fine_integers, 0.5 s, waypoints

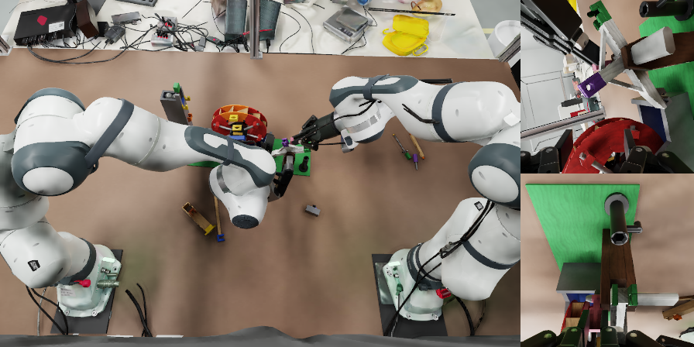R 410 -145 161, 6 69 -72, -100 9 0, 15. L 377 -44 188, 91 -18 -38, -33 24 -91, 59. Camera -186 -5 1092, 45 -1 -90, 1 -100 2
41043,-14533,16149,-16808,18346,6807,1485,37686,-4373,18804,-11981,17386,-10179,5860

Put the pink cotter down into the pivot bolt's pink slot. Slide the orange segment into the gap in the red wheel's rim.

41043,-14533,16149,-16899,18288,6778,2984,37638,-4452,18721,-12065,17376,-10184,5817
